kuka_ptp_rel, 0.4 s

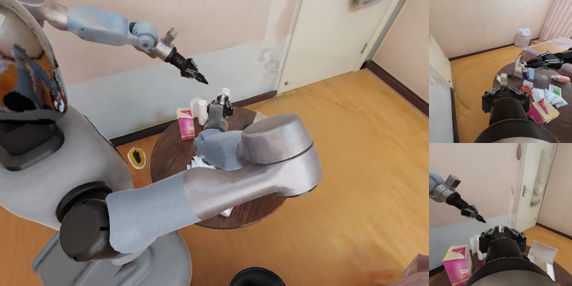R joints -124 -62 67 117 104 34 32, 558 50 210, 76 61 -25, 63 -78 -1, 18. L joints 116 30 -71 -95 -88 15 25, 586 183 179, 46 -61 -65, -80 -60 1, 0. Camera 54 -456 870, 40 44 -80, 74 -67 -1

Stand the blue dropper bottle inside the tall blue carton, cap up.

R: PTP_REL {A1 -15.78, A2 -6.13, A3 8.84, A4 -14.02, A5 -20.78, A6 9.47, A7 14.38}
R: GRIP(0.0)
